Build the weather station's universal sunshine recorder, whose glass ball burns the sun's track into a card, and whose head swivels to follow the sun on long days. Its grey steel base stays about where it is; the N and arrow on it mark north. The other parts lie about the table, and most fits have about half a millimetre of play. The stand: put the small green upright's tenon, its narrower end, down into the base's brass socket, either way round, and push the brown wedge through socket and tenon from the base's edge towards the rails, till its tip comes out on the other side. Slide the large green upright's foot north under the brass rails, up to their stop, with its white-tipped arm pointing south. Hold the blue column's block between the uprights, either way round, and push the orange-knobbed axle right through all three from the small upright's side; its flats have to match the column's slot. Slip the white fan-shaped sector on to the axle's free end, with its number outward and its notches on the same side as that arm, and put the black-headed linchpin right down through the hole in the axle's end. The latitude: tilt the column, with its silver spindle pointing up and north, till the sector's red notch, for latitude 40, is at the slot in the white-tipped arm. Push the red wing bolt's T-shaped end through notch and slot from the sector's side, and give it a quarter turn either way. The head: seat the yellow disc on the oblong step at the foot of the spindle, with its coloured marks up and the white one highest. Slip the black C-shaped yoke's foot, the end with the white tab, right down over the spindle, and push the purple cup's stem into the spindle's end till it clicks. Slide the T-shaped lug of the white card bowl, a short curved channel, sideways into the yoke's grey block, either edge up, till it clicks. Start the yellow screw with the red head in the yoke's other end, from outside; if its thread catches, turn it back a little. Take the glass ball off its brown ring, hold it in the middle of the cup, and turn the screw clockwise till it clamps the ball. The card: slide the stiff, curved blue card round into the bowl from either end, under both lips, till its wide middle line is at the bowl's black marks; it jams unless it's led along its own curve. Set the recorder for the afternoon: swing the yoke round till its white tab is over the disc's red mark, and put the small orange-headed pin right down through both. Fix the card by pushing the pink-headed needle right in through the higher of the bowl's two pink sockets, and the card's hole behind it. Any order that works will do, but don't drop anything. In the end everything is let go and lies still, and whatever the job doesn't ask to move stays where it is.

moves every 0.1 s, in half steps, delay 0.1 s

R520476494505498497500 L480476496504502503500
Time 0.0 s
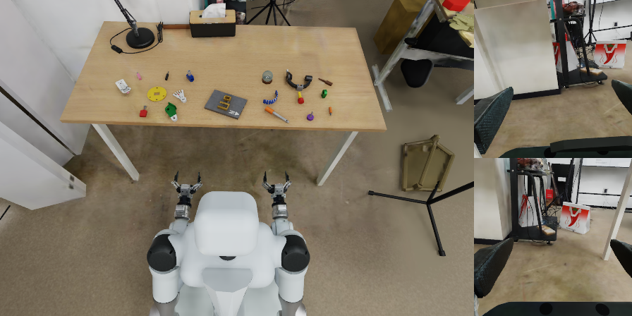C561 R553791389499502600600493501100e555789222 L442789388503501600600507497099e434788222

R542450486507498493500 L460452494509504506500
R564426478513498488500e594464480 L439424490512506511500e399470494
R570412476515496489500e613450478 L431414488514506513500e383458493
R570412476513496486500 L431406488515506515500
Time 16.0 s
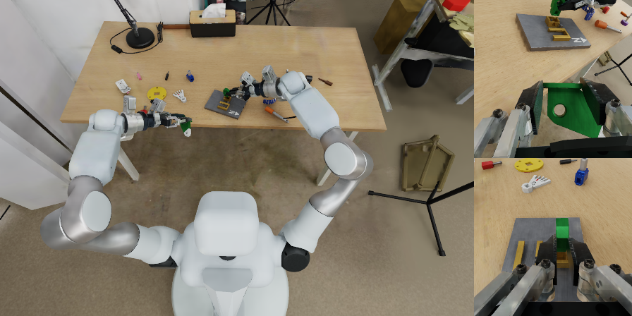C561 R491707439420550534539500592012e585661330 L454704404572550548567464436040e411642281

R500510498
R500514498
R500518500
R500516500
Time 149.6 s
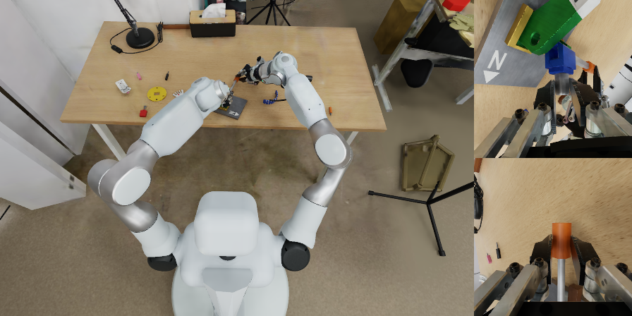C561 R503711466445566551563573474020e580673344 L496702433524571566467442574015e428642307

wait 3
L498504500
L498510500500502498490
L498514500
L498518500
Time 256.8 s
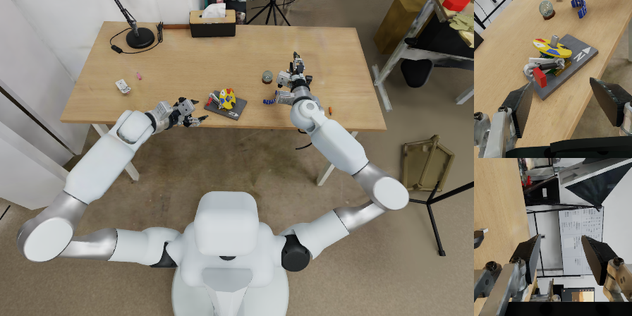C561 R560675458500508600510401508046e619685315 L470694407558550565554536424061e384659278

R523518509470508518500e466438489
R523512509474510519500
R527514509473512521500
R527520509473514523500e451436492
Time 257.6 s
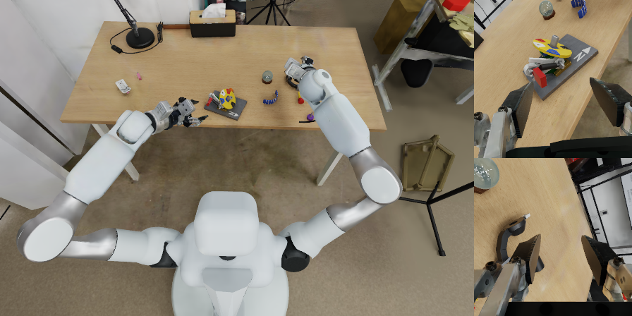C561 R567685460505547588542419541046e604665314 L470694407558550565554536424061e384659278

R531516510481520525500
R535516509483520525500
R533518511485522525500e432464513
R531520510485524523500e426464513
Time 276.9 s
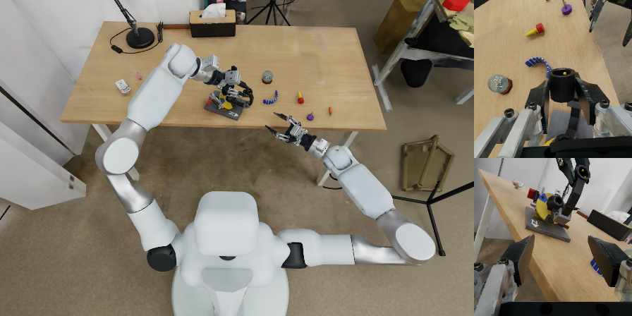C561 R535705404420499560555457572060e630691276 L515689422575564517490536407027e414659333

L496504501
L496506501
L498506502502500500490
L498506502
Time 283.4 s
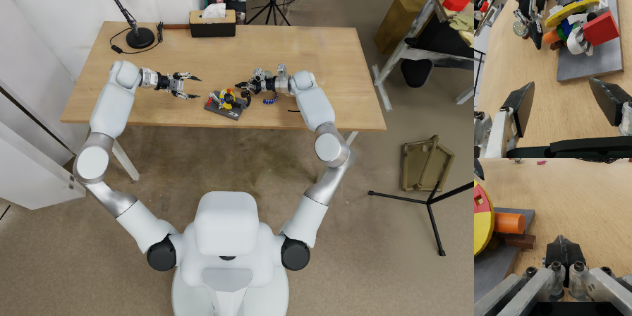C561 R500714457410534528529499596000e585680347 L465703441582550528485566427059e389677332

R489510485
R490508488
R492510488
R492512488e513506495
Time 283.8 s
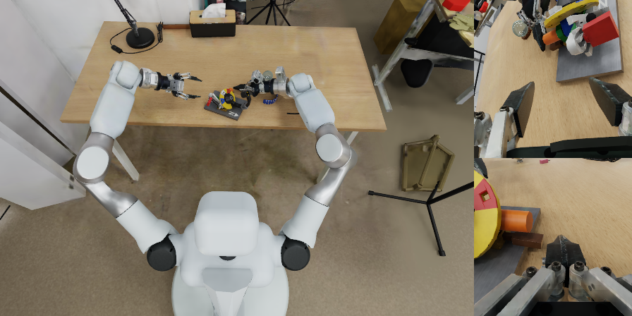C561 R498716455410534528529499596000e586680346 L465703441582550528485566427059e389677332

R494510489498500502500e513506497
R493504493
R495506497
R498504500
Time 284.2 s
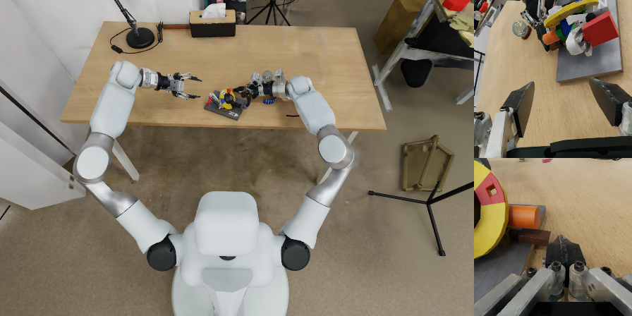C561 R497717453410533527529500596000e587680346 L465703440582550527484566427059e389677332

hold
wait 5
R497498495
R494496489
R496494489502500498500
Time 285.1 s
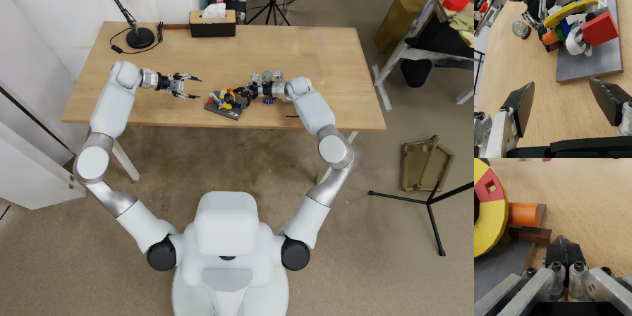C561 R497718453410533527529500596000e588680345 L465703440582550527484566427059e389677332

R498494491
R496498491
R496500491
R496500489
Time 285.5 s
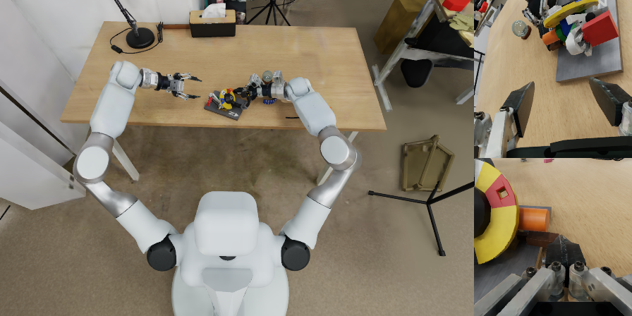C561 R496717451410533528530499596000e588679344 L465703440582550527484566427059e389677332

R498500491
R499502496
R497502495
R497502495
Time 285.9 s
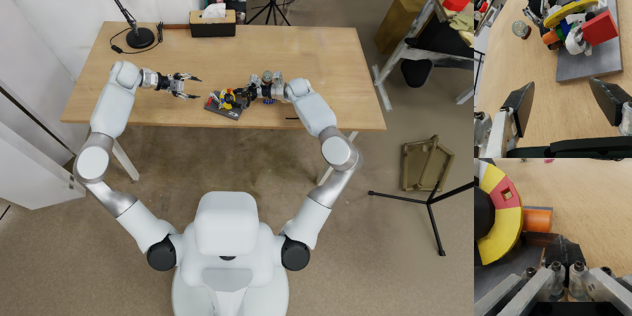C561 R496717450410533529530499595000e589678343 L465703440582550527484566427059e389677332

R497502495
R497502495
R499502496
R498502498
R496502497
R498500498
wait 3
R514488503
R531474508
R553472499498508498500
R571478492497518493500
R564482488497516495500
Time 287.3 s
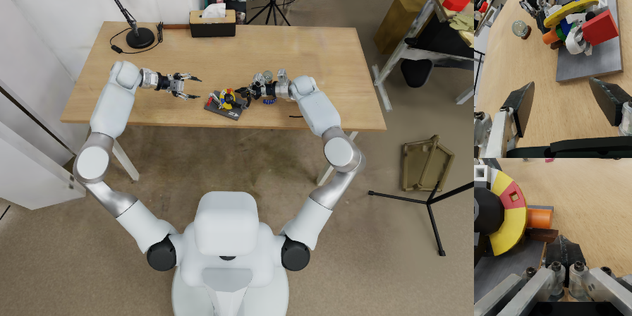C561 R502714449411536529531500595000e591676340 L465703440582550527484566427059e389677332

R558486483497514495525
R568492479495516493525
R576484479495518493520
R549488488499512496505
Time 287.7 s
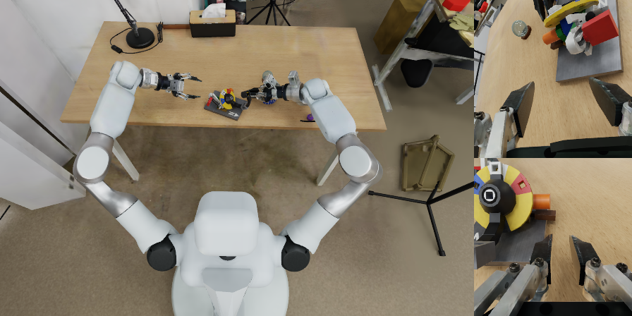C561 R514712444416541536540502592022e599672330 L465703440582550527484566427059e389677332

R549490488499512496500e533498460
R563492482495516493500
R574480478497518493500
R548484487499512496500
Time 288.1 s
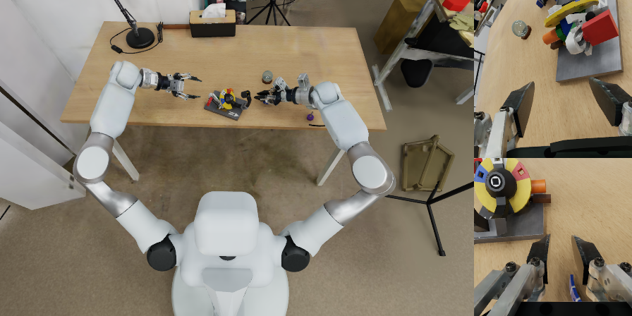C561 R523711440421546540547503588024e604670321 L465703440582550527484566427059e389677332

R551490488497514495500
R565492483495516493500
R576482479497518493500
R551488490499512496500
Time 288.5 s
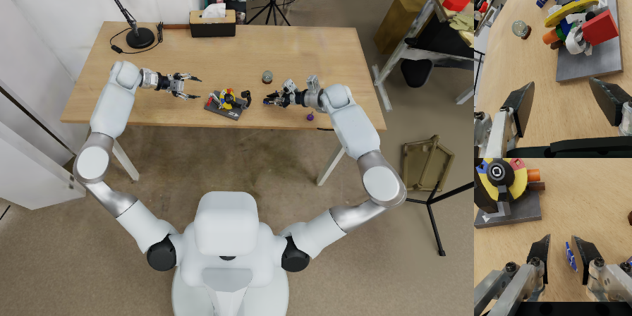C561 R535709434427551546555503583024e609669311 L465703440582550527484566427059e389677332

R551488488499512496500
R565490481495516495500
R576482477495518493500
R551488488499512496500
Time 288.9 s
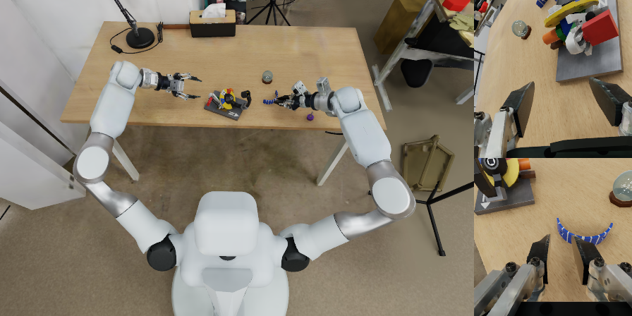C561 R546708429434556550562504578024e612668303 L465703440582550527484566427059e389677332

R551488488499512496500e493480462
R567492481495516493500e487474454
R576484477496520491500
R551488488499514496500
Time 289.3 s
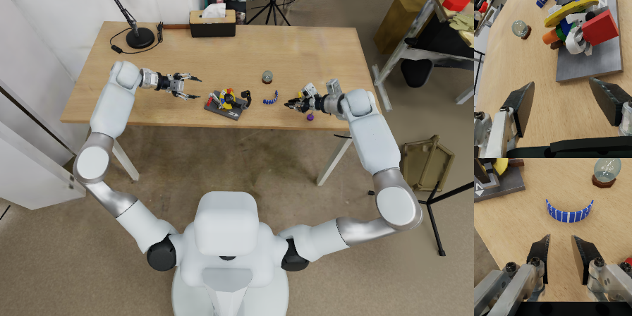C561 R556706424441560553569503573024e611665295 L465703440582550527484566427059e389677332

R551490488499512496500e482476468
R567492481495516493500e471466461
R579484475496518491500
R552488486499512496500
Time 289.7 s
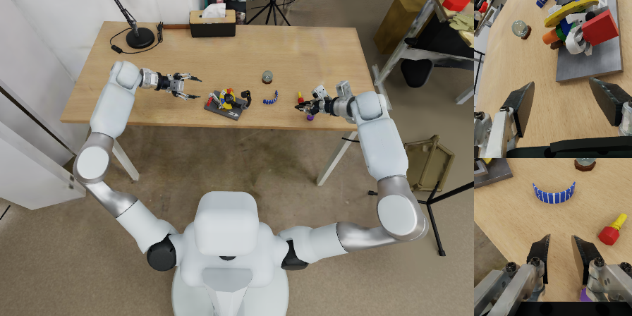C561 R567705420448565556575502567024e608660287 L465703440582550527484566427059e389677332

R552490486499512496500e473474474
R561492482497514495500e461466472
R565488483497516493500
R554490486497514493500
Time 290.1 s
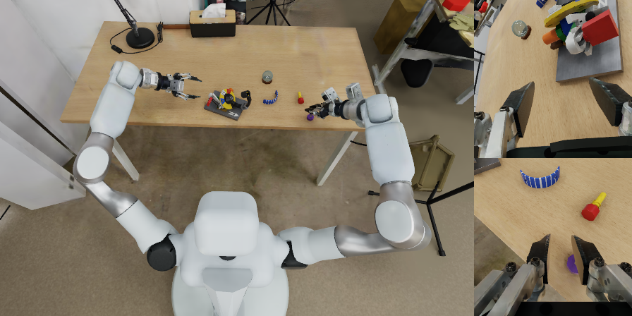C561 R576704415454568558579502561024e603656282 L465703440582550527484566427059e389677332

R536490493499508496500e467476491
R525500499e462472496
R526514501501506496500
R522520500500506498500
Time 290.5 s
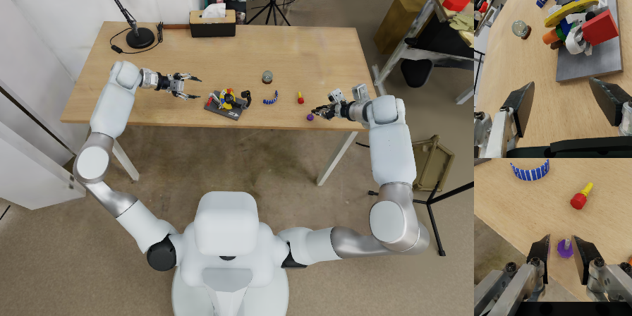C561 R582704413458570558582500558024e598652279 L465703440582550527484566427059e389677332

R514512501
R514508503502504500500e471480504
R516510503e462476507
R520512500499506496500
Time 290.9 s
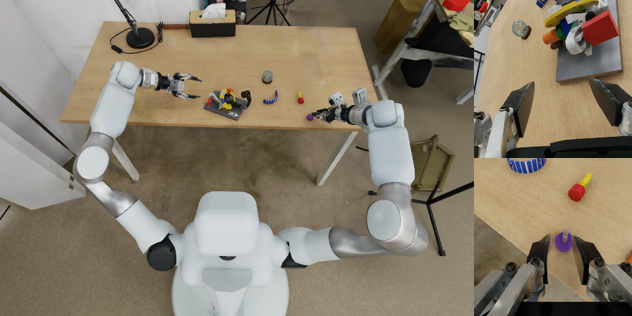C561 R583707412459569559582500557024e596651279 L465703440582550527484566427059e389677332

R518512502
R511504504
R509498504
R509494506
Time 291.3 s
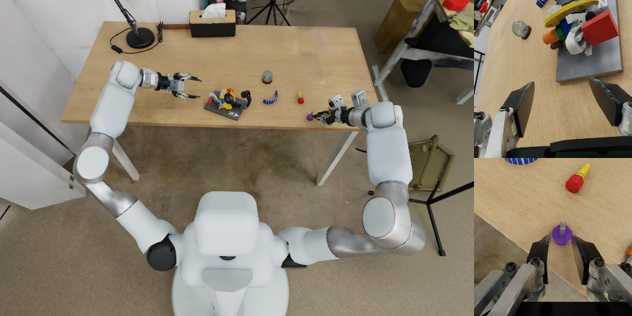C561 R584709412460571559583500556024e593649279 L465703440582550527484566427059e389677332

R509494506
R509494506
R509494506
R507494506
R505496503
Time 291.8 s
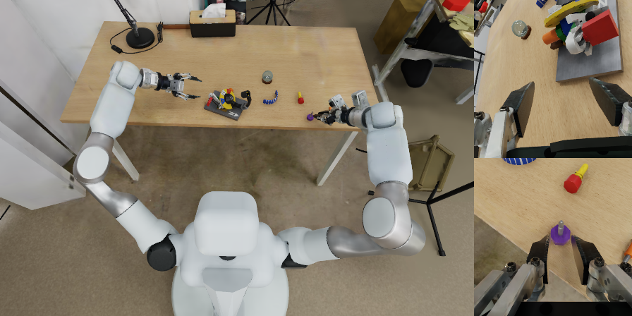C561 R585709412461570559583500555024e593649279 L465703440582550527484566427059e389677332

hold
hold
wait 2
R492510511500506500500
R486518518500510500500
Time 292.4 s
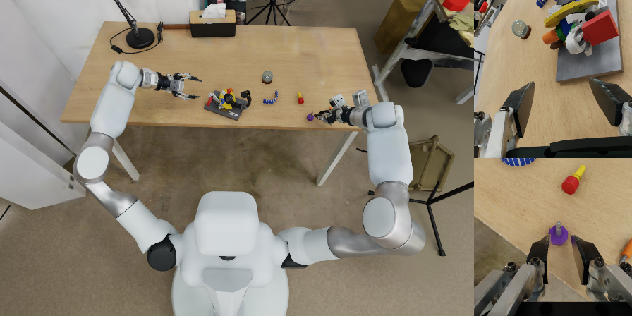C561 R586709413462570561584499554024e593649280 L465703440582550527484566427059e389677332

R482522511498506500500
R484518509498504500500e469482514
R486516509498504500500e464480517
R493518507496504497500
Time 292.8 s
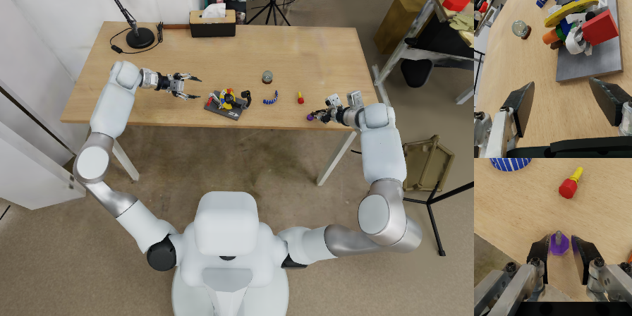C561 R583711416465569563587500550024e590647281 L465703440582550527484566427059e389677332

R494516507498504500500
R495510503
R491510502
R491510506e479490514
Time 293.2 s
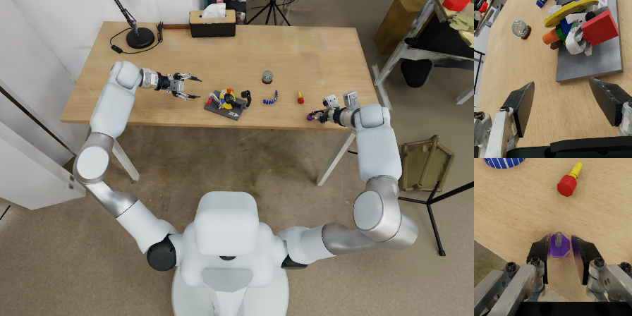C561 R582714417466570563588500547024e588646283 L465703440582550527484566427059e389677332

R490512508e476490518
R498510502498500498476
R498506500498500500476
R498502500498500500485
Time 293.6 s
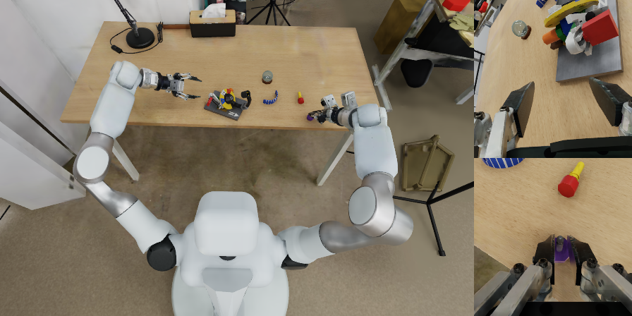C561 R581715418466570563588500547011e585645285 L465703440582550527484566427059e389677332

R498502500498500500495
R496502497500500500495
R496502497500500500495
hold
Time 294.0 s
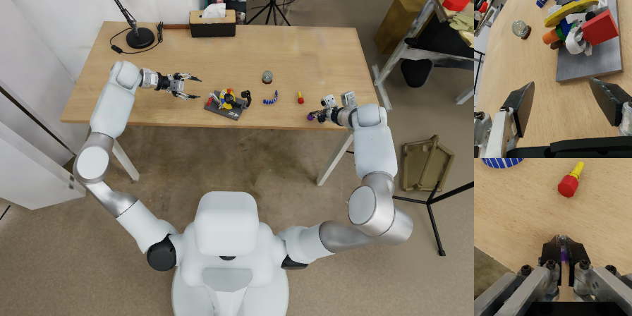C561 R581715418467570563588500547006e585645285 L465703440582550527484566427059e389677332

hold
hold
hold
R496476501 L516476499493500494482
R491452504499498504495 L535452497484498491482
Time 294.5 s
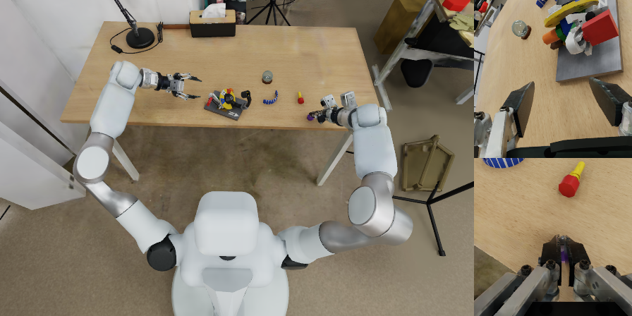C561 R581715418467571562588500547006e585645285 L466703440583550527485565426057e390677332

R463432519505490513495 L553428499478494487487
R441432529510484522495 L559416500475492485500
R425438530511480527495 L566414499473492482500
R420438533510480529495 L567416501473490482500
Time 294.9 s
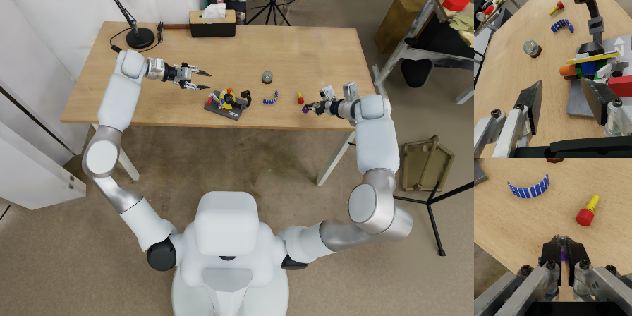C561 R572704421454564561584508554006e586646288 L478689439586546521494552415042e397674336

R418438534510478529495 L569424500473486482500
R420438533510478529495 L574426499475484481500
R420436533510478531495 L581434494480482480500
R420436533510478531495 L587442491480482480500
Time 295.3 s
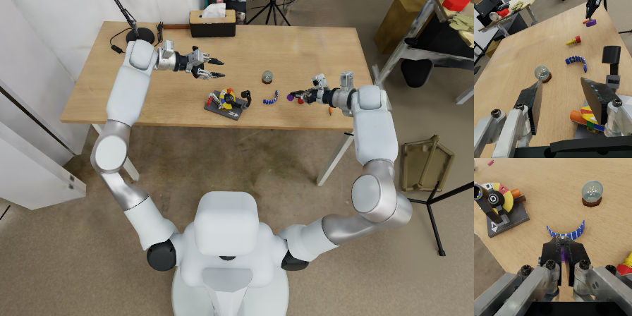C561 R555691427433548556571521567006e591649296 L493674440590537523510535407042e403671338

R430446531509482526495 L572462486485488483500
R440452525508484522495 L555476489492492488500
R447456522508486520495 L540486494494492491500
R449456522508486520495 L522490494497496493500
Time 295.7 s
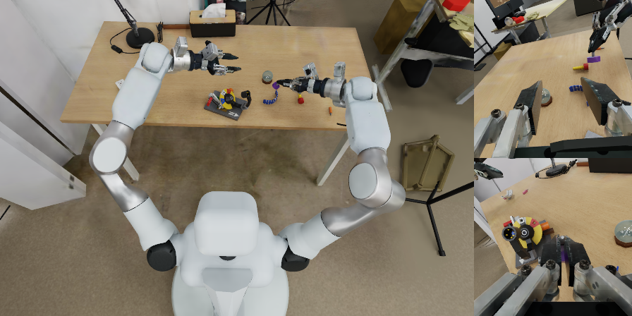C561 R540681432419532548557529577006e593653306 L506667439591529529522524405042e404669336

R447456522508486520495 L507496493
R449458522508486520495 L496496499
R447458520507486518495e510532549 L498494500
R451462519507488518495e513534546 L498494500
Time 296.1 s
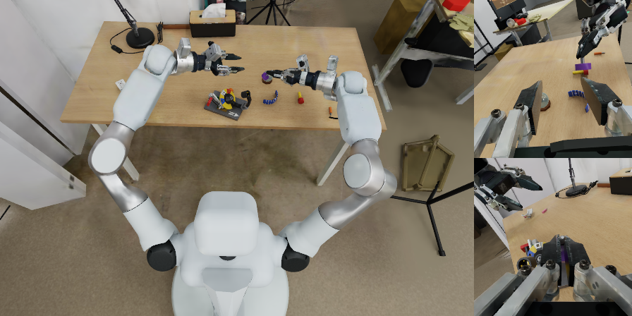C561 R529674436410518541544533583006e593657315 L508666438591528529523523405042e404668336

R460462516507490518494 L498494500
R469470514505490513494 L498496500
R482482509503494507494
R486484507503496505494e513522515
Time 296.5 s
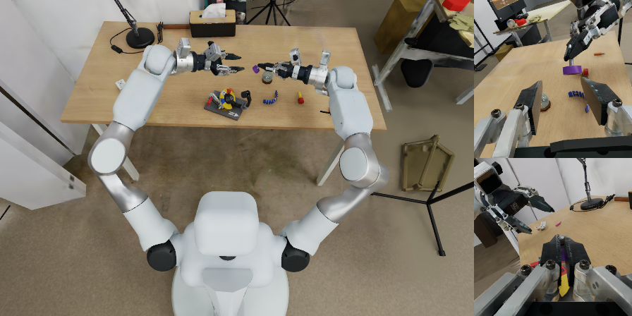C561 R521668439406508534535534587007e593662323 L508666438591528529524523405042e403668336

R486480507503496507494e517524516
R486480507504496509494
R489484506503498507494
R491486504503498505494
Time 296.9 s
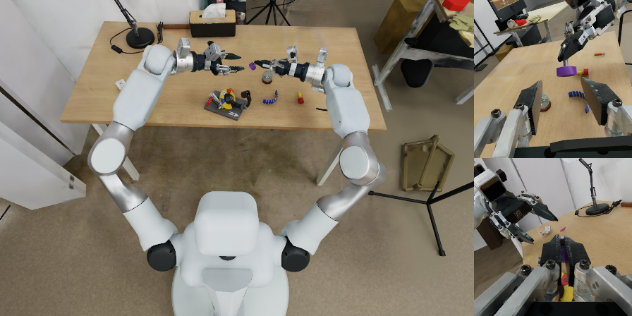C561 R518666440405504532531534589007e594665326 L508666438591528530524523406042e403668336

R489486504503496505494
R489486506503496505494e507518516
R491488506e511520515
R497488504
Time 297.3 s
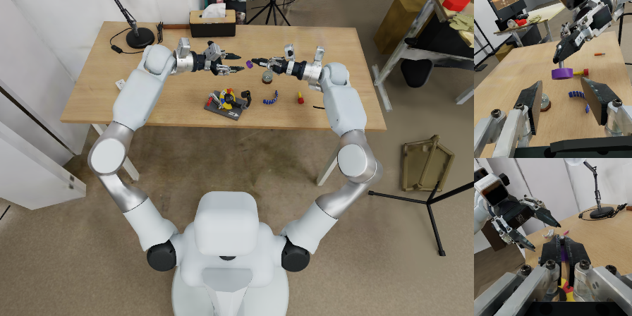C561 R515664441404501529528534590007e594667329 L508666438591528530524523406042e403668336

R504490501
R504496501
R506496501
R504496501
R504496501
R504498501
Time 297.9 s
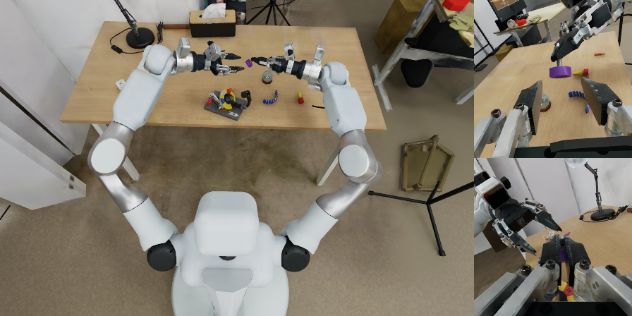C561 R515663441404500529528534590007e595668329 L508666438591528530524523406042e403668336

hold
hold
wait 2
L511502504
L519506506
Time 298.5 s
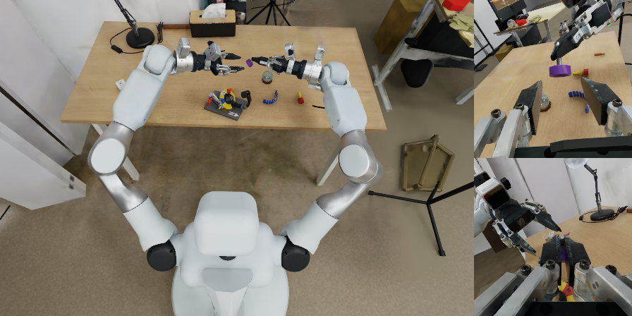C561 R516663441404500529528534590007e595668329 L508666438591528530524523406042e404668336

L523510507
L517510508498500498500
L513506507
L511508504
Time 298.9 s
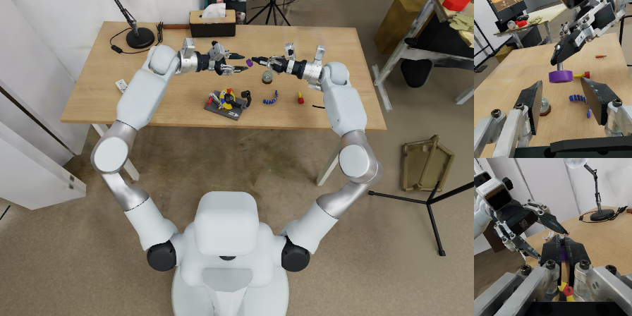C561 R516663441404500530528534590007e595668329 L511666439592527530524522406042e405669337

L515508505
L515508505
L511508506
L505504505500500500474
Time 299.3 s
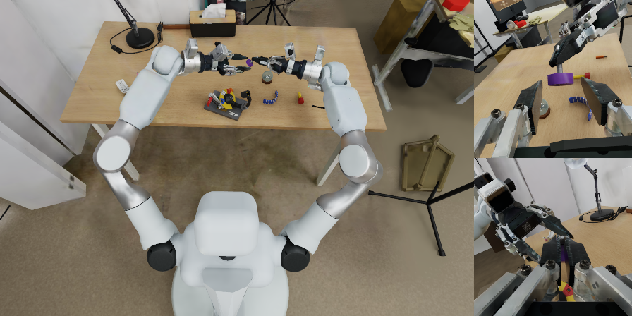C561 R516663441404500530528534590007e595668329 L514667440592527529524522405042e406669338

L501502504500500500474
L502502502500500500482
L502502500500500500489
L500502500500500500489
